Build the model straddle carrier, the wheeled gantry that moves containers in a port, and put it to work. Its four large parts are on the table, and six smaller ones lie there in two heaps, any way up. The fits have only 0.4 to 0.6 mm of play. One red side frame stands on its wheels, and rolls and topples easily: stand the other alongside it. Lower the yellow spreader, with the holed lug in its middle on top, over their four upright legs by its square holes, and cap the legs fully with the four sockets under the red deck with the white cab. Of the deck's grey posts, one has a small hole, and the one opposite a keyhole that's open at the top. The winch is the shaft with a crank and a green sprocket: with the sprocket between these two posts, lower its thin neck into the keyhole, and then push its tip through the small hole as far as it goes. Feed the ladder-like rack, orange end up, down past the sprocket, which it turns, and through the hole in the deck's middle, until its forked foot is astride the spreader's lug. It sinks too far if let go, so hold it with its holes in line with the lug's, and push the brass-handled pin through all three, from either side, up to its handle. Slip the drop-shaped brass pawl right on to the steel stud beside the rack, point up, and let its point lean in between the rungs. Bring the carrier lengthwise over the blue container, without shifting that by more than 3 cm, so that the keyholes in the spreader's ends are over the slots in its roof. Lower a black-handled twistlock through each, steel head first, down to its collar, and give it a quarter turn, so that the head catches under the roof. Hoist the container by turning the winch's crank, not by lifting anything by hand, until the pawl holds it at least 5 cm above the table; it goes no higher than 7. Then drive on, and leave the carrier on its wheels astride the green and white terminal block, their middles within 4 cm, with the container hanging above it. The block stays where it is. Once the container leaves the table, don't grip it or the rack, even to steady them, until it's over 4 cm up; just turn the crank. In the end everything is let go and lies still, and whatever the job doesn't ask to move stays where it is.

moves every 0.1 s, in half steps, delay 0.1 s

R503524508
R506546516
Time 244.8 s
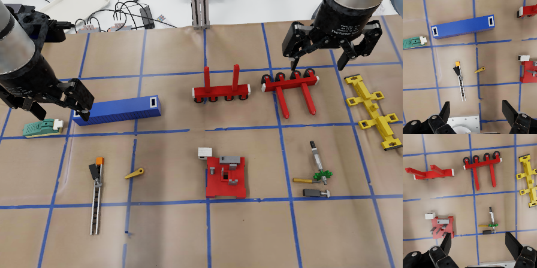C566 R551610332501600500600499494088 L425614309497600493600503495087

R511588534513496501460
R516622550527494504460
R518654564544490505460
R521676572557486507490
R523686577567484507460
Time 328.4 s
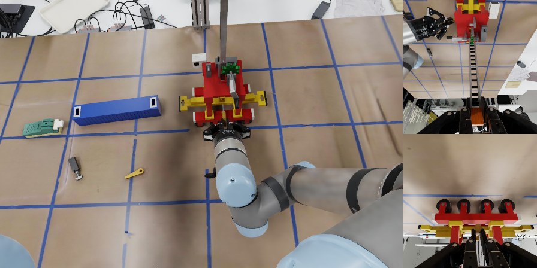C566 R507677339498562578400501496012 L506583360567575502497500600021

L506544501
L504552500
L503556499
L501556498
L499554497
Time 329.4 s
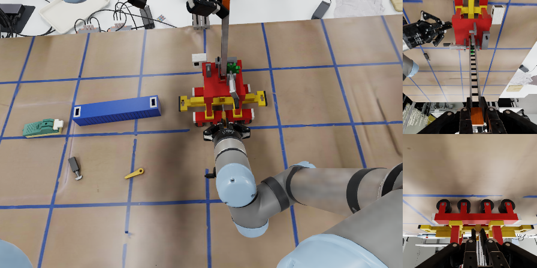C566 R507677339498562578400501496012 L507598361567575502497500600021

L499526497
L499522497
L499518497
L499512497
L499506497
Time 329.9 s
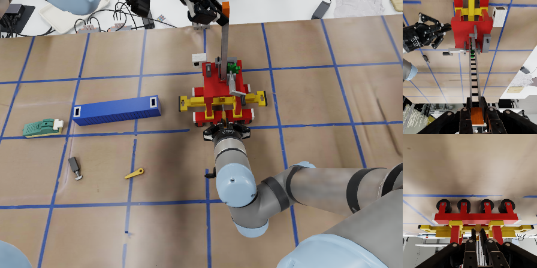C566 R507677339498562578400501496012 L507602361567575502497500600021

hold
hold
hold
hold
hold
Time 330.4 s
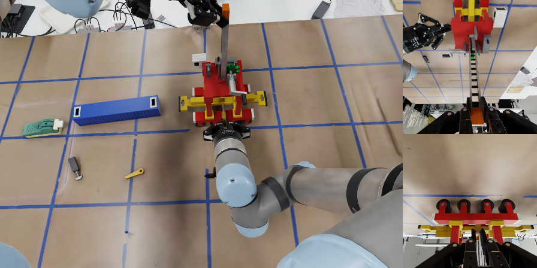C566 R507677339498562578400501496012 L507602360567575502497500600021

hold
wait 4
L500518500
L500536500
L500556500
L500570500
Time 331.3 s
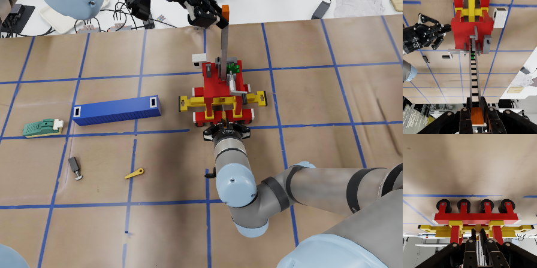C566 R507677339498562578400501496012 L506604360567575502497500600021

L500578500
L500584500
L500588500
L500590500
L500584500
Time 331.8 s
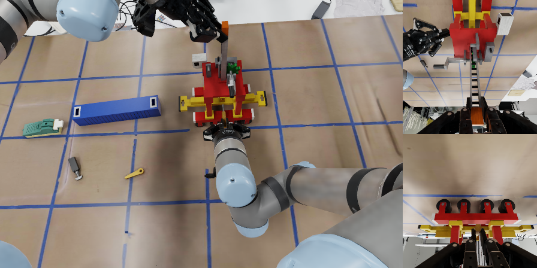C566 R507677339498562578400501496012 L507615360567574502497500600021

L500578500502500501490
L499560502
L499544502
L499530502
L501520503
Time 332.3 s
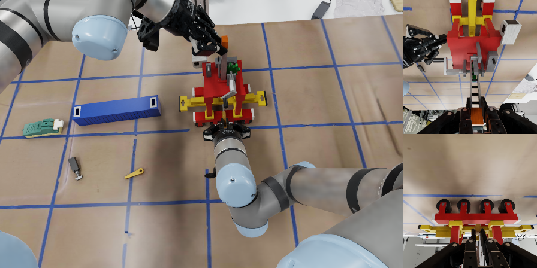C566 R507677339498562578400501496012 L506624360567575503497499600021

L500516500
L500514500
L500514500
L500514500
L499512502
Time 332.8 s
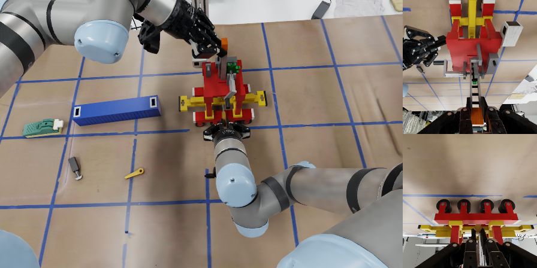C566 R507677339498562578400501496012 L506625360567575503497499600021

L499512502
L499510502
L499508502
L500508500
L500506500
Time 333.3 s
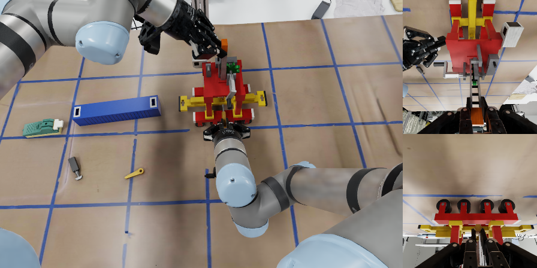C566 R507677339498562578400501496012 L506626360567575503497499600020

L500506500
hold
hold
L500500500
L500498500498502499490
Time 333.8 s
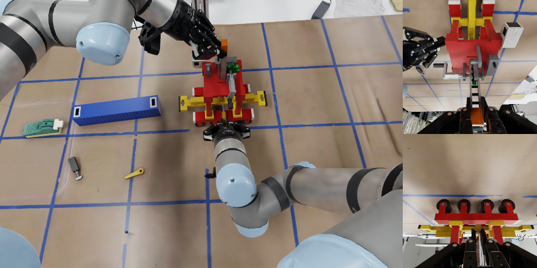C566 R507677339498562578400501496012 L506626360567575503497499600020

L500496500
L499496502
hold
L499494502
L499496502
L499498502
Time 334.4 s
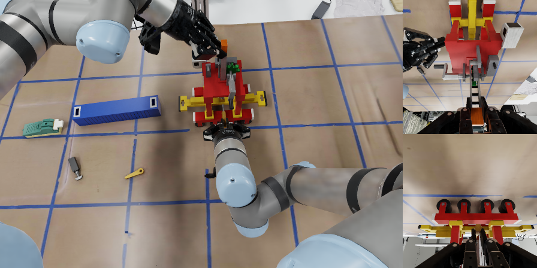C566 R507677339498562578400501496012 L506627360567575502498500600020

L500500500
L501502498
L500504500
L500506500
L500504500
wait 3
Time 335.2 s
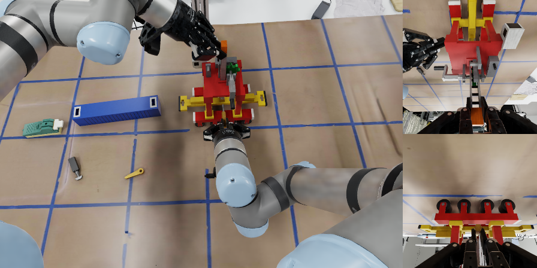C566 R507677339498562578400501496012 L506627360567574502498500600020

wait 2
R499500506502502501490 L500504500
R499500511 L500510500
R499500517 L500516500
R500502520504502500490 L500520500
R500502518 L500516500
R499502515 L500512500
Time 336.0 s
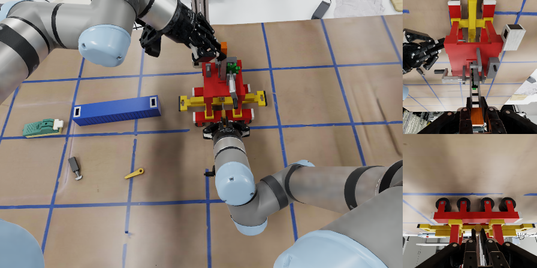C566 R507677341498561579400500497012 L506629360567574502498500600020

R500502509 L500506500
R501500507
hold
hold
hold
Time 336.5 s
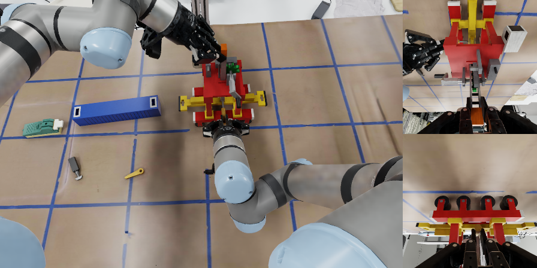C566 R507677342498560580400501498012 L506630360567574502498500600020

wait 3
R498502499497498501490
hold
hold
R500500500
R499498502
hold
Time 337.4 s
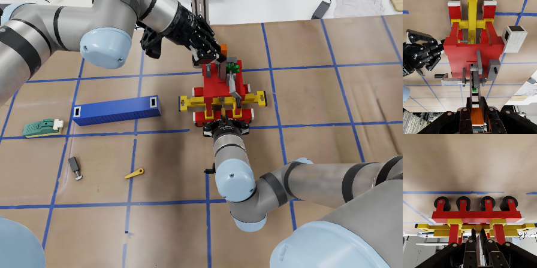C566 R507677342498561579400500497012 L506630360567574502498500600020

R500498504
R500498504
R499498506
R499498506
R499500506
R499500506
R501500507
R501500507
R500500509
R500500509
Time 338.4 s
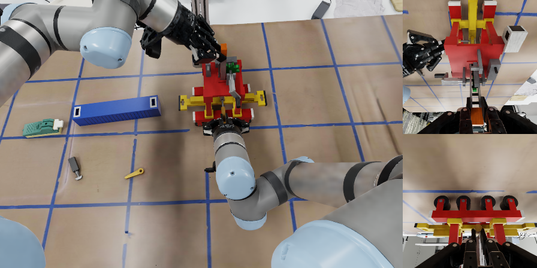C566 R507677343497562579400500496012 L506630361567574502497500600020

R500500509
R499500506
R500500504
R500500504
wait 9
R499502497 L500502504496500500490
R500502491 L500500509494502499490
R499502493 L500500509
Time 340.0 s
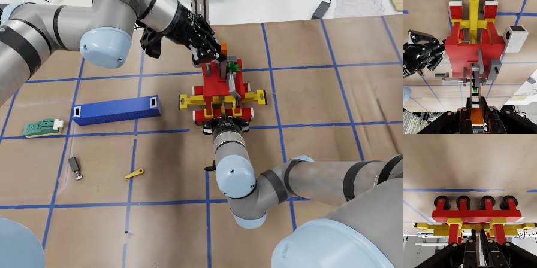C566 R507677344497562579400500496012 L506630361567574501498501600021

R499502493 L500500509
R498502495 L499502506
hold
hold
hold
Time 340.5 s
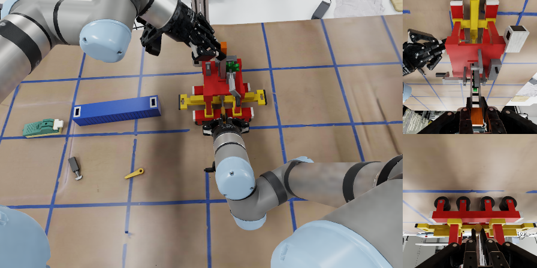C566 R507677343497561579400500497012 L506630362567574499498503600021

hold
hold
hold
hold
hold
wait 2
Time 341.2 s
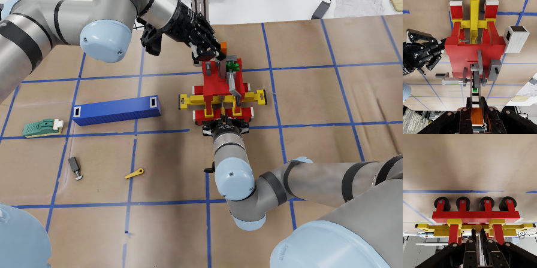C566 R507677343498561579400500497012 L506630362567574499498502600021

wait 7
R501498503502502501490
R502496505504502500490
R501496507
R501498507
R499500506
R500500504
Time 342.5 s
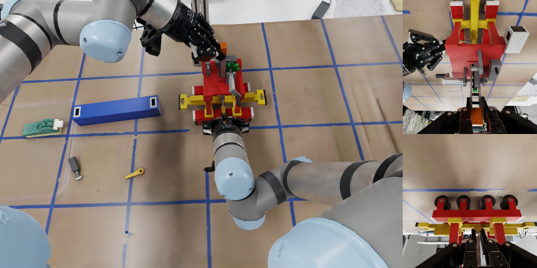C566 R507677344498560580400500498012 L506630362567574499498503600021

hold
R500500504
R500500504
R499500506
R499500506
R499502506
R500502504
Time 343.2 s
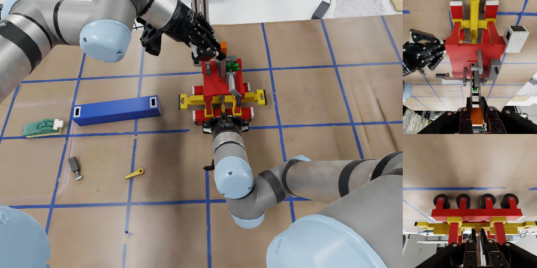C566 R507677345498560580400500498012 L506630362567574499498502600020

R500500504
R500500504
R502500505
R500500504
hold
hold
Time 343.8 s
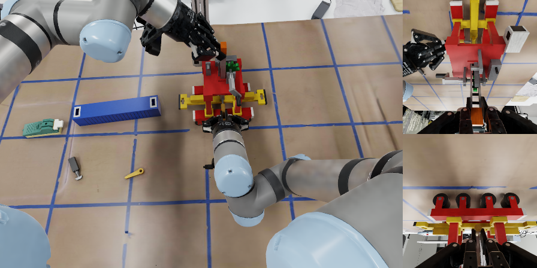C566 R507677346498560580400500498012 L506630362567574499498502600020

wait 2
R500500504
R501500507
R501500512
R500500513
R499500515
R499500515
R499500515
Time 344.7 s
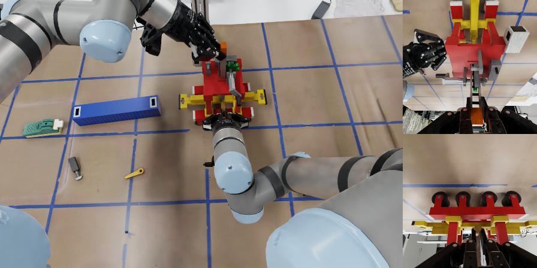C566 R507677348498560580400500498012 L506630362567574499498502600020

R499500515
R499500515
R499500515
R499500515
R499500515
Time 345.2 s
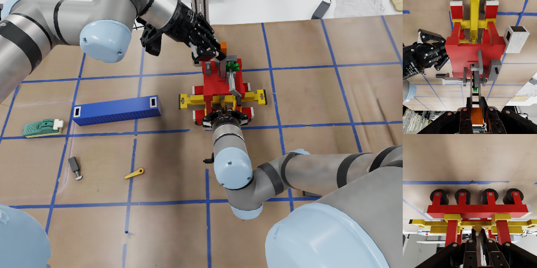C566 R507677350498560580400500498012 L506630362567574499498502600020

R501500512
R501500507
R500500504
hold
hold
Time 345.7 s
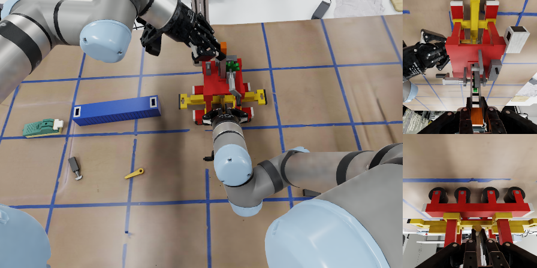C566 R507677351498560580400500498012 L506630362567574499498502600021

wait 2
R500500500500500500514 L500498500500500500514
R500500500500500500512 L500498500500500500512
R500500500500500500512 L500498500500500500512
R500500500500500500512 L500498500500500500512
R501496485500500500511 L489488499500500500512
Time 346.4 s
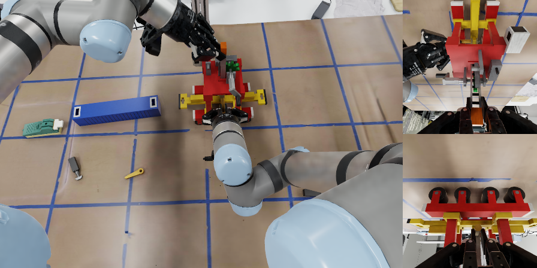C566 R507677351498560580400500498025 L506630362567574499498503600033

R501494470 L479476501
R502494444 L462456502
R501490423 L446436501
R503492419 L446434501
R501494423 L448438502
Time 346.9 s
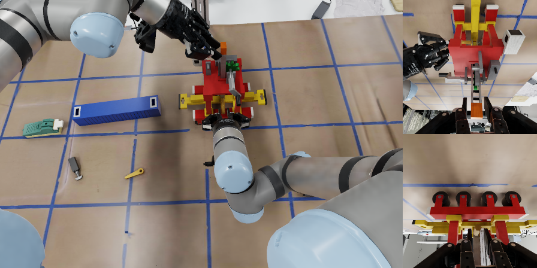C566 R507676345498560580400500498024 L501625362567574499498503600033

R502496444 L462454502
R500496462 L475468501
R501496478 L484480501
R501496489 L493488501
R501496494 L496494500
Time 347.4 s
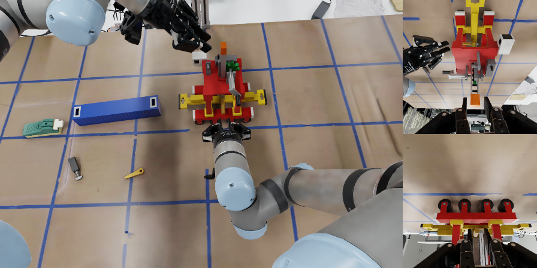C566 R507676338498560580400500498024 L497620362567574499498503600033

R499496497
hold
hold
L503504499
L503504499
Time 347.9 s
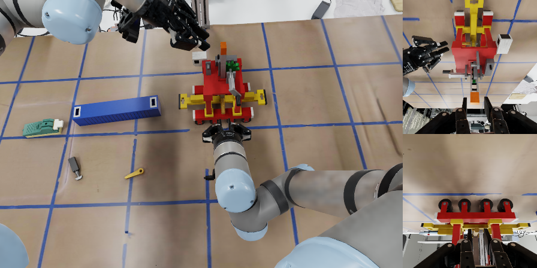C566 R507676338498560580400500498024 L496619362567574499498502600033

L503504499
hold
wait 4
R504490482497500501500 L484514488500496500500
R506480463 L468526474500492500500
R525456432487500500500 L440548450502486501500
